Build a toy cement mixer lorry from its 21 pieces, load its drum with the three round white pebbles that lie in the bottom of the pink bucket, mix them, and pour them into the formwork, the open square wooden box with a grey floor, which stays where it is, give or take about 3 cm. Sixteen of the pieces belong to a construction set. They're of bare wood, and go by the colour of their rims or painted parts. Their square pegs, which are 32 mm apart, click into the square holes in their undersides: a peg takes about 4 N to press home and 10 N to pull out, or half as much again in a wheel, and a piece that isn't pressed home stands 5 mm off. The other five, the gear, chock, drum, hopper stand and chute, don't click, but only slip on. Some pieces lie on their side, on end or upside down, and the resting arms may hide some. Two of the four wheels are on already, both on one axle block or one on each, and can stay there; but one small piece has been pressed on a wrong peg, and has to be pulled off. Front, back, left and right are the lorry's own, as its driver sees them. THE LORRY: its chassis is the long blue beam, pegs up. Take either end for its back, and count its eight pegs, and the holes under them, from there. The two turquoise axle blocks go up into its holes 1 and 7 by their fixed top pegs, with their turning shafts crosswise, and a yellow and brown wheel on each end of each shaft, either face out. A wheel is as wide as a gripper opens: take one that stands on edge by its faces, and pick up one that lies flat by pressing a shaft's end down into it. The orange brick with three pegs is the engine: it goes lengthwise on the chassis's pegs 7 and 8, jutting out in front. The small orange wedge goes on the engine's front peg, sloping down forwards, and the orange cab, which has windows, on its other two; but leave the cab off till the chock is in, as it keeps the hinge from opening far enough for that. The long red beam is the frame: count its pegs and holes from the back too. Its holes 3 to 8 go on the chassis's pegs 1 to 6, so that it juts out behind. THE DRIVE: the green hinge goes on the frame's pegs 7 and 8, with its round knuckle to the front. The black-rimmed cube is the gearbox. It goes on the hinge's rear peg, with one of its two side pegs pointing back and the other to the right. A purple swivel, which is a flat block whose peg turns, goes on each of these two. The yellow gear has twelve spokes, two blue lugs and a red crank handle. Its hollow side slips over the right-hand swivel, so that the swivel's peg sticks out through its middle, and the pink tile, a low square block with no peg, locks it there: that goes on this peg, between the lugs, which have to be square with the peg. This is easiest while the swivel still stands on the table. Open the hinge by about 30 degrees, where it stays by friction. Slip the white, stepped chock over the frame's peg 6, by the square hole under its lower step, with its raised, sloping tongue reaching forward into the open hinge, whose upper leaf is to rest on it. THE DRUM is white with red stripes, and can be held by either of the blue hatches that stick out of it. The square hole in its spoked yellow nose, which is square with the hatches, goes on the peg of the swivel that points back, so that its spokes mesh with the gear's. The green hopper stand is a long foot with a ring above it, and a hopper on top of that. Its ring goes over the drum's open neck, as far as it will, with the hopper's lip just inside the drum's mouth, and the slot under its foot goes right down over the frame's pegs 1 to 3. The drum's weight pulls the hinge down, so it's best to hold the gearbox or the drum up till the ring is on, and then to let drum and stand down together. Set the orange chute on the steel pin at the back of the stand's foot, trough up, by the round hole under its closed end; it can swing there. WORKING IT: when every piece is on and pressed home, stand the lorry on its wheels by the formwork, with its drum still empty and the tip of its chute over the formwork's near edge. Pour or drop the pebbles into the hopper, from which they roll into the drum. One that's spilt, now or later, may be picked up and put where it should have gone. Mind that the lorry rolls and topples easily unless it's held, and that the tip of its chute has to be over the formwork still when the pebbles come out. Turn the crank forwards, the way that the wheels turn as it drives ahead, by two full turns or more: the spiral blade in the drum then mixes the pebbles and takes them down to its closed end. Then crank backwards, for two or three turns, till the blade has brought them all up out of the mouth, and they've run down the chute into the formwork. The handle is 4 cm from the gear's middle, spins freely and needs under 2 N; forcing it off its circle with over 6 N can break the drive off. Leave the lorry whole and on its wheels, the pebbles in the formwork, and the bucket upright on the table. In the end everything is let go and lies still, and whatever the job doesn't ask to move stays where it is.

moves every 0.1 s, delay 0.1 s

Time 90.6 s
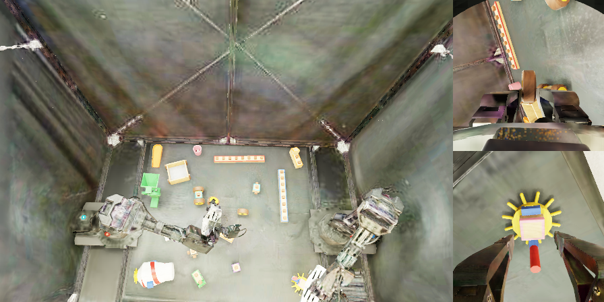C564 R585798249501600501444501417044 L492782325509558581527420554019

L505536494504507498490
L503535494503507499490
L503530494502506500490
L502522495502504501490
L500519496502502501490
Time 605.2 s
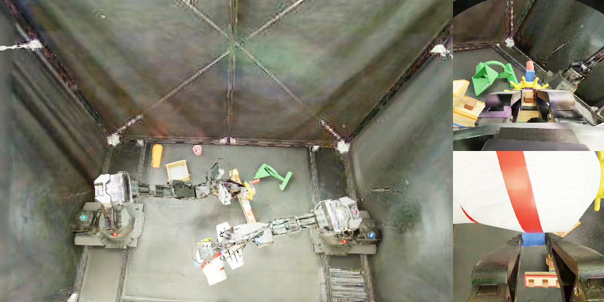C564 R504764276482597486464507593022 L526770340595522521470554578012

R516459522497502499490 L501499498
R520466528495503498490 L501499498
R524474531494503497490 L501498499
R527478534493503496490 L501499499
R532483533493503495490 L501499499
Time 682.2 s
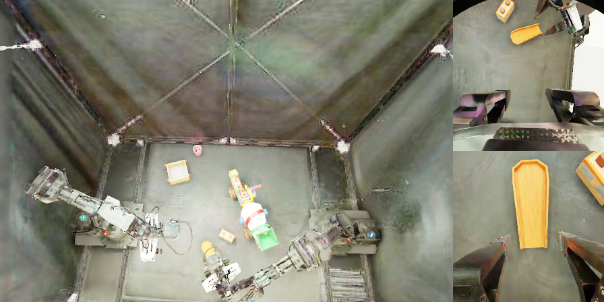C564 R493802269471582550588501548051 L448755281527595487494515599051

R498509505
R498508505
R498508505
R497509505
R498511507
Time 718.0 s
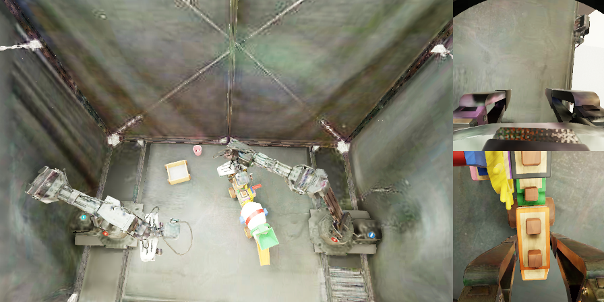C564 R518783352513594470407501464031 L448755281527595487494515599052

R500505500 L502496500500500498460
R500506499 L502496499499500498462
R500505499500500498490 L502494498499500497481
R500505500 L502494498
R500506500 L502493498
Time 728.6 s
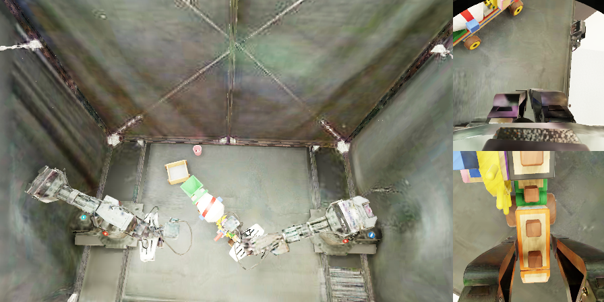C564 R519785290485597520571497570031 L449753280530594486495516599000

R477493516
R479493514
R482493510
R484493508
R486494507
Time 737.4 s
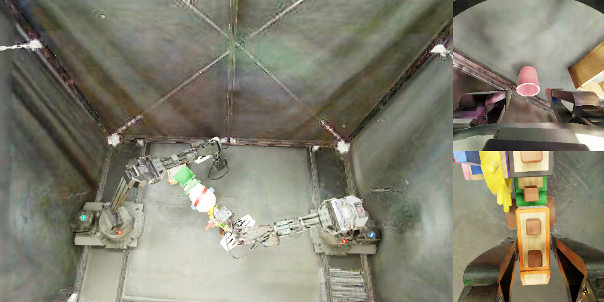C564 R511785298480595524572498570031 L472795396465587535572501570051

hold
R500501499 L504499495
R500502499 L507499490
L509499488
R500502499 L511499488
R500503500 L510499489
R499502500 L510499490
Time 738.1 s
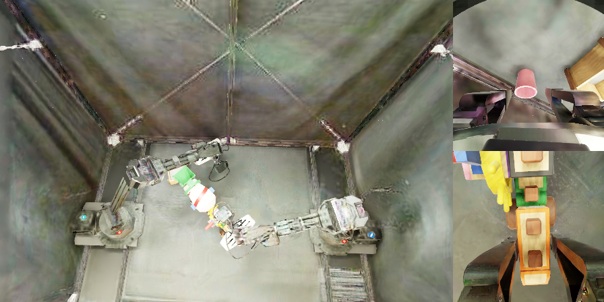C564 R511785298480595523572498570031 L474795393464587535572502570051

R500502499 L510499490
R501503500 L510500490
R500502500 L510500490
R501503500 L508499493
R500502500 L507499496
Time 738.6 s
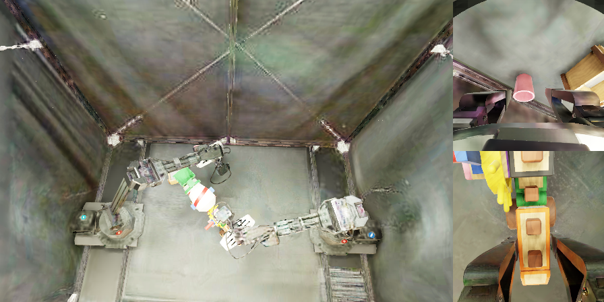C564 R511785298480595523572498570031 L475795390464587535572502570051

R500502499 L506500497
R501503500 L506499498
R501503500 L506500498
R501502500 L506499498
R501502500 L505500498
L503501498
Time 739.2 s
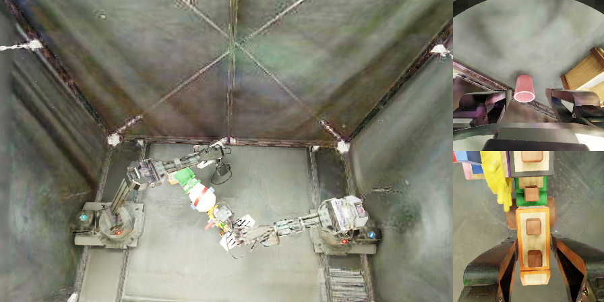C564 R511785298480595523572498569031 L476795390464587535572501570051

R501502501 L502501499
hold
hold
L499502501
L499502500
L499502500
L499502500
L499502499
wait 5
L497500505
L494498510
L494496512
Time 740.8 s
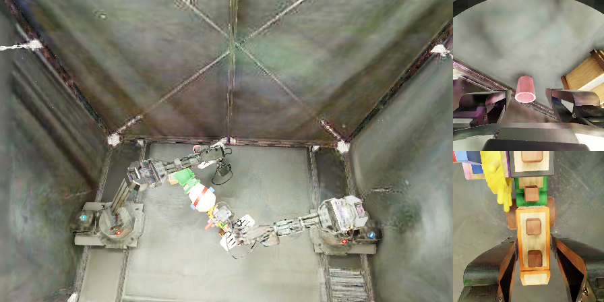C564 R511785298480595524572498570031 L477795390465587535572501570051

L492495514
L492495514
L493495514
L493499513
L493502512
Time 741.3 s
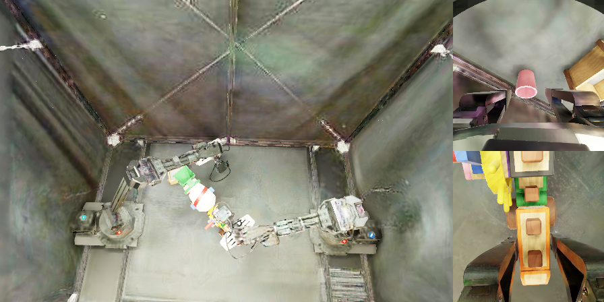C564 R511785298480595524572498570031 L474795394464587535571501570051

L492507510
L491511509
L490514509
L490516509
L490515508
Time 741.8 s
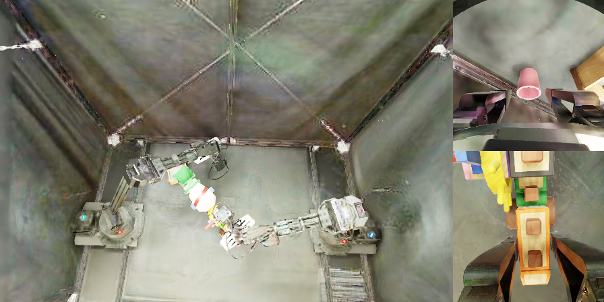C564 R511785298480595524572498570031 L472798397465587535572500570051

L491513507
L492511506
L494507504
L494507504
L493508504
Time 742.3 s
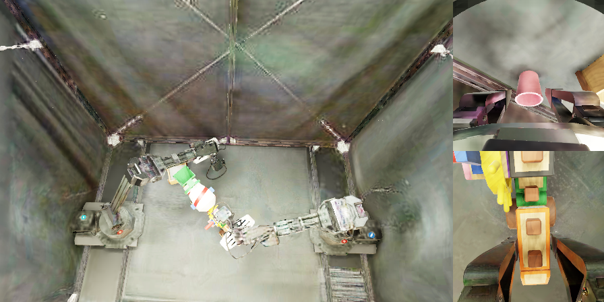C564 R511785298480595524572498570031 L470802399466587535572500569051

L493509504
L493508505
L493507504
L495504503
L495502502
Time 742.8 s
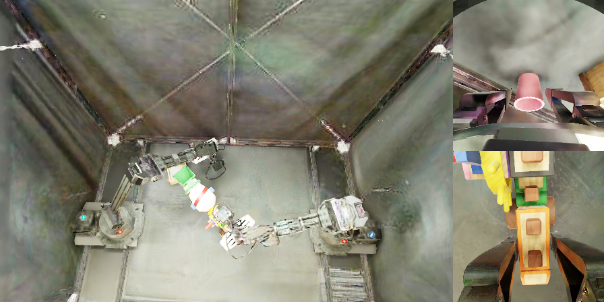C564 R511785298480595524572498570031 L469805400465587535572500569051

L496501502
L496501502
L496501502
L497501501
L498501501
L499500500
hold
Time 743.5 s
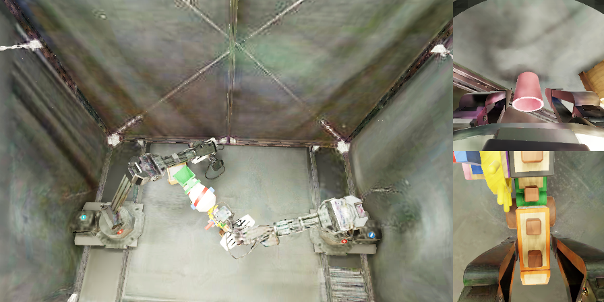C564 R511785298480595523572498570031 L468806401465587535572501570051

hold
hold
L501499500500500500460
L500499500500500500460
L500499500500500500462
L501500500500500500464
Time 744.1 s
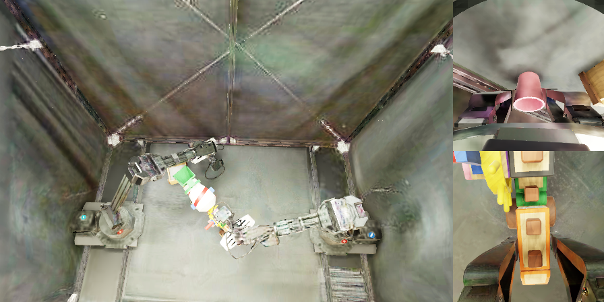C564 R511785298480595523572498570031 L468806401465587535572501570037

L500499500500500500464
L500500501500500500464
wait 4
R500501500 L502485499
L504470498
L504470499
R500500499 L508462496501499496490
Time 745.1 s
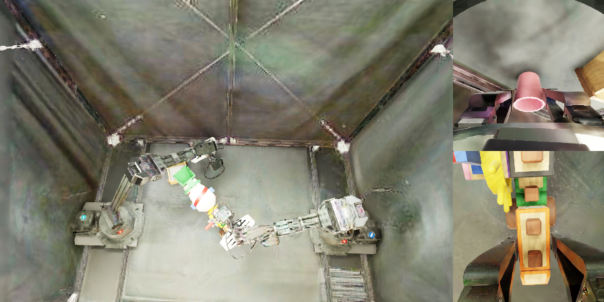C564 R511785298480595524572498570031 L467801400462586534571503570037

R500502499 L509457492500497495490
L510456492500497495490
L510455488500497495490
L511454484499497495490
L512452483499497494490
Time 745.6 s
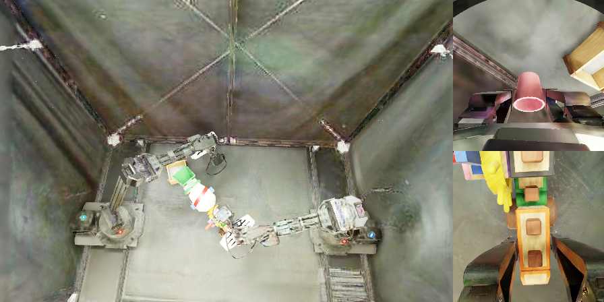C564 R511785298480595524572498570031 L469787397464588529566502575037

L511452481498498493490
L509452480497498493490
L509452479498498494490
L507453478497498494490
L506453476497499494490
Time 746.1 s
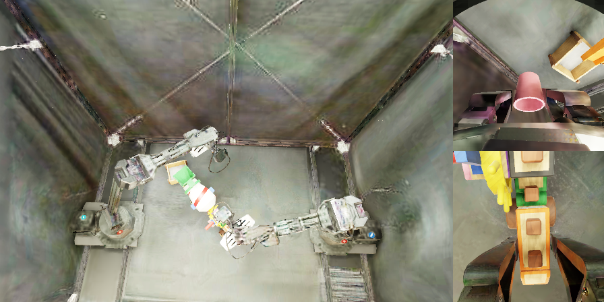C564 R511785298480595524572498570031 L471770390468592523561502579037

L505454476497499493490
L504454475497500493490
L503455475496500494490
L502456474496501494490
L500459472496501493490
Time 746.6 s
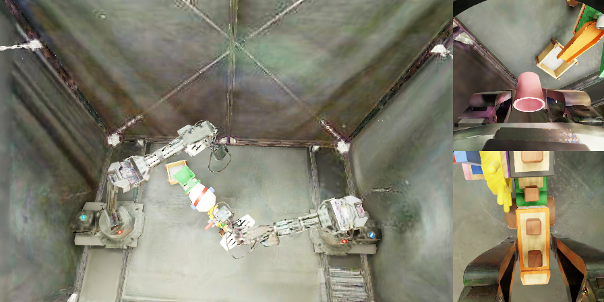C564 R511785298480595524572498570031 L471754381472595516559504581037

L499460469495501493490
L499465470496502493490
L500476465494502493490
L501485459492502491490
L501493461492503493490
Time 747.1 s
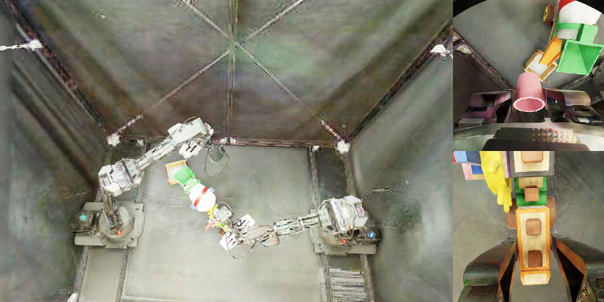C564 R511785298480595524572498570031 L470743368481598507560506580037

L500499460491502493490
L499505458491501493490
L498506458491501493490
L500504468493502495490
L500503473494501496490
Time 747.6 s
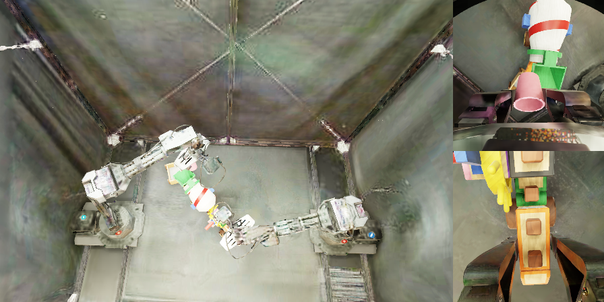C564 R511785298480595524572498570031 L470744353490599495562510578037

L498504476494500497490
L498503476495500497490
L499503478495500497490
L500502481496501497490
L500502484497501497490
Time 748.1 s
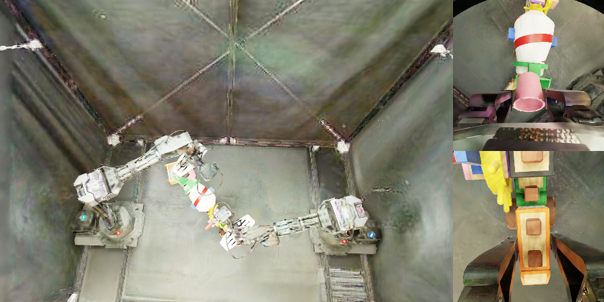C564 R511785298480595524572498570031 L468746345493599488561514578037

L500501486497501498490
L500501486497500498490
L500502486497500498490
L500501486497501498490
L501500489
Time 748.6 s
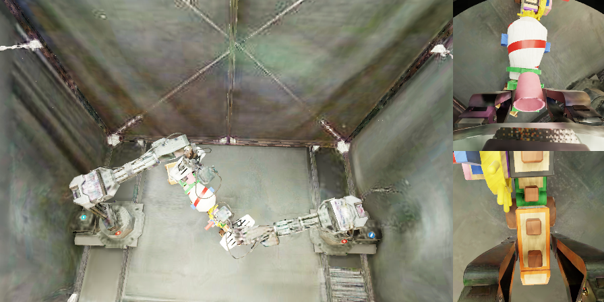C564 R511785298480595524572498570031 L468747341495599485561515578037

L501500492
L501500494
L501500495
L501500495
L502500495
L501500496
L500499497
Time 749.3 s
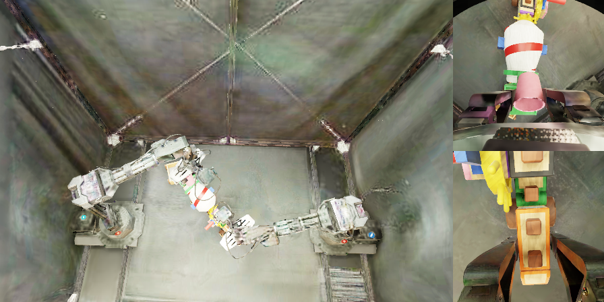C564 R511785298480595524572498570031 L468747340496599484562515577037

hold
hold
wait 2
L501501500494500495490
L501501500488500490490
L500499502484499487490
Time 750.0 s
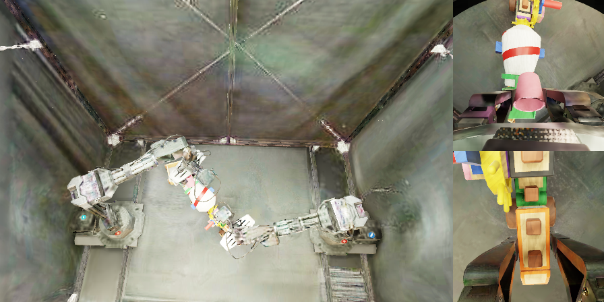C564 R511785298480595524572498570031 L469747338501597477564517575037

L500499504483498486490
L500499502482499485490
L501499501482499485490
L500499501482499486490
L500500501481499486490
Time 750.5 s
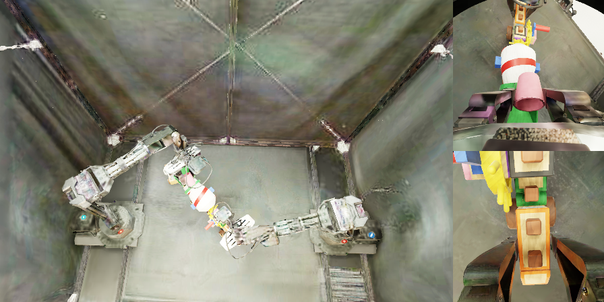C564 R511785298480595524572498570031 L469747339519587455567522571037

L500500501481499486490
L500501501481499486490
L500502503482499486490
L500503503482500487490
L499503503484500489490
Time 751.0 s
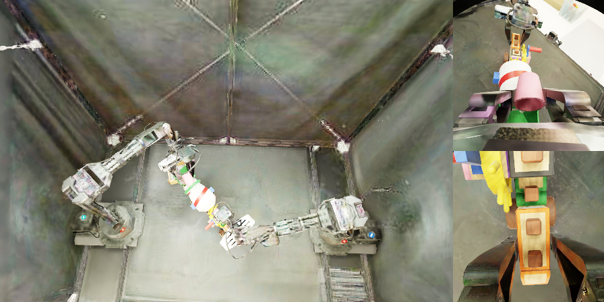C564 R511785298480595524572498570031 L468746338536567435572524565037

L499502503485500491490
L500501503487500492490
L499501504488500492490
L499500504489499492490
L499500504489499493490
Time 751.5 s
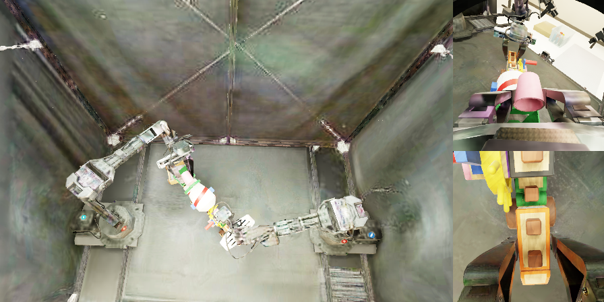C564 R511785298480595524572498570031 L468745339545547424575526560037

L499500505489499493490
L499500505489500492490
L499500505488500491490
L498500505488499491490
L498499505487499491490
